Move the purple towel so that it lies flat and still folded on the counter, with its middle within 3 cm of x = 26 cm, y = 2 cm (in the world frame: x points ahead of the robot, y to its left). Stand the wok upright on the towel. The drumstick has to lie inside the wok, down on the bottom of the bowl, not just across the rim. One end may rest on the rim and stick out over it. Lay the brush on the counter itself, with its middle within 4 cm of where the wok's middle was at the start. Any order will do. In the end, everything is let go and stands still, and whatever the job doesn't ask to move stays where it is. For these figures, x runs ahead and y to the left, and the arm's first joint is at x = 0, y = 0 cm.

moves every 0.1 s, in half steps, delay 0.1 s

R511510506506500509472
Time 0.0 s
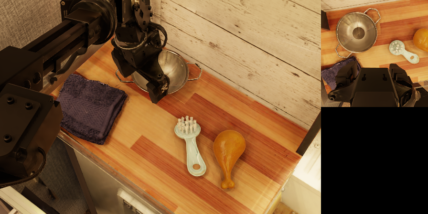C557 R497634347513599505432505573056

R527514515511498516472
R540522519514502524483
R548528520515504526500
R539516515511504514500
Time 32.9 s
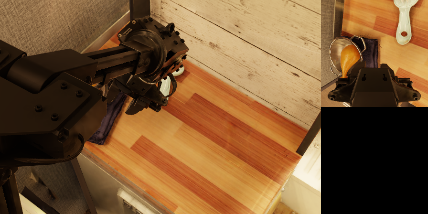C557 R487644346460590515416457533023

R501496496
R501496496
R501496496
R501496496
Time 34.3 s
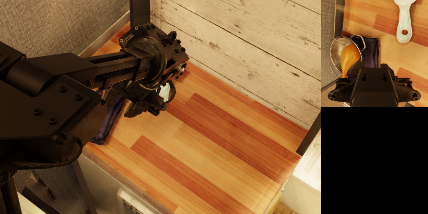C557 R486645345459589517417455533023

R485530507
R485530505
R486524502
R489522504
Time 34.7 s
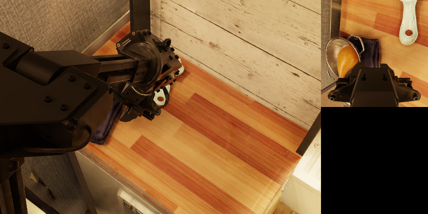C557 R485649346459589517417455533023

R489522504
R490522502
R491520504
R492518503
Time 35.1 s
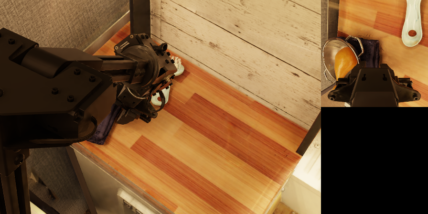C557 R483652346459589517417455533023

R492516501
R494512501500500498477
R496508501500500498477
R496506501500498498489
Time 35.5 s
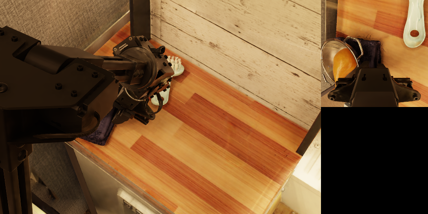C557 R483653346459589517417455534010

R496506501500498500492
R498506502500498498492
R498506500498500498492
R498504500
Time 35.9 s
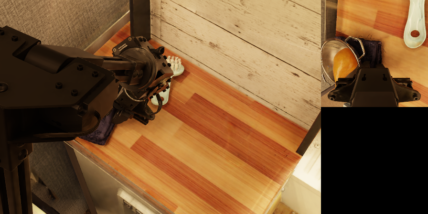C557 R482654347459590517417456533009

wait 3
R511498494
R523494484
R544494474
R560494463
R571494455
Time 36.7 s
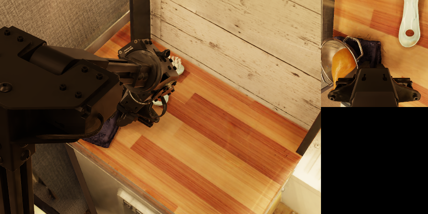C557 R486654345459590517416455532009

R573496454
R553496468
R554494470
R555496466
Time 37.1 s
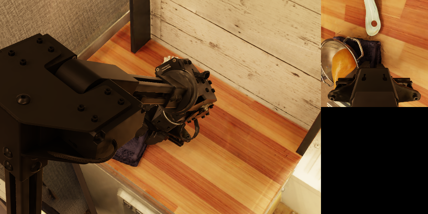C557 R496654337459590517417455533009

R554496470
R548496475
R541498478
R539498481
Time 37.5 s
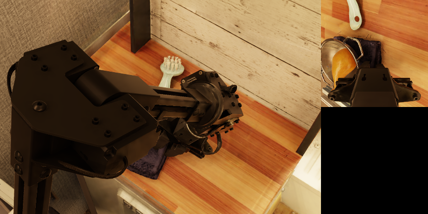C557 R504654332459589517417455533009

R534496484
R528496485
R524496487
R522498488
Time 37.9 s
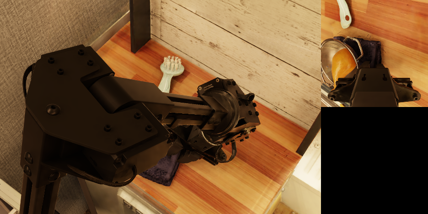C557 R508654330459589517417455534009

R522498488
R522496488
R520496488
R519496491
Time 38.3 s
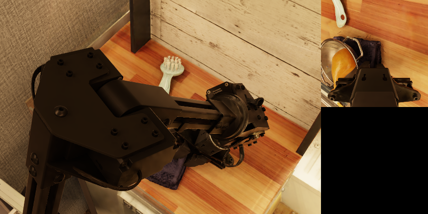C557 R511654328459589517417455534009

R513496494502500500514
R509496494500500500514
R509496496500500500511
R509496496
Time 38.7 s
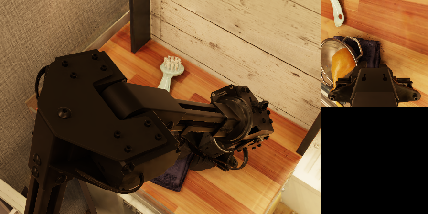C557 R512654328459589517417455533020

R508496497
R506498497
R504498499
hold
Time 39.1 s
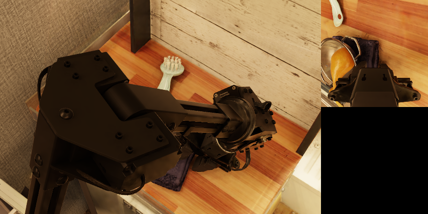C557 R512654327458589517417455534021

hold
hold
hold
R511482496
R519468493
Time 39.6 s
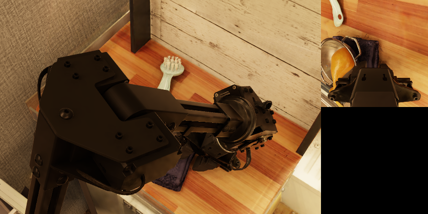C557 R513653327458589517417455533021

R531440490
R535418490
R526424495503504495500
R510438500503504495500
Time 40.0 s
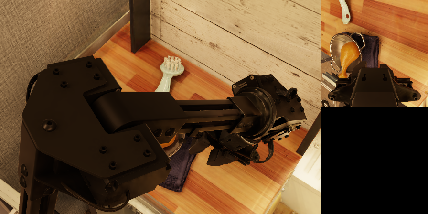C557 R517644325456588516417453531021

R502466502
R500486502
R500494500
R498496500
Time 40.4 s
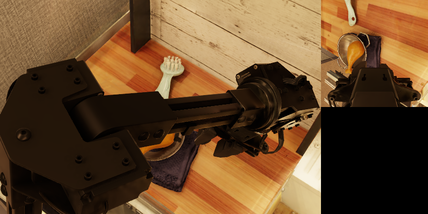C557 R519637325457589517417454531021

R498496502
R498496502
hold
hold
hold
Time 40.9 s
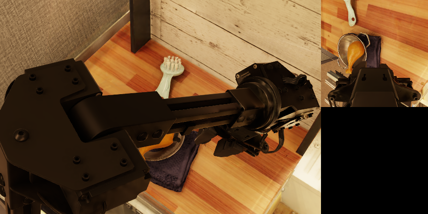C557 R519637325458589518417454531021

hold
hold
hold
hold
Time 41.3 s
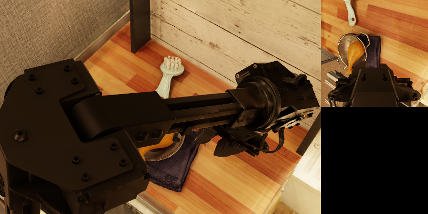C557 R519637325458589518417454531021

hold
hold
hold
hold
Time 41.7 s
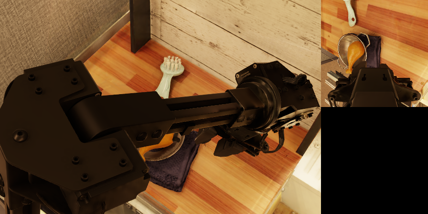C557 R519637325458589518417454531021

hold
hold
hold
hold
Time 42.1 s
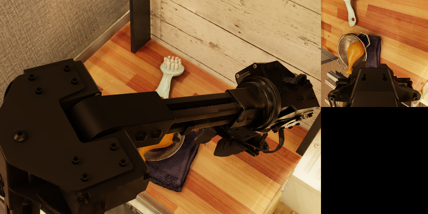C557 R519637325458589518417454531021

done
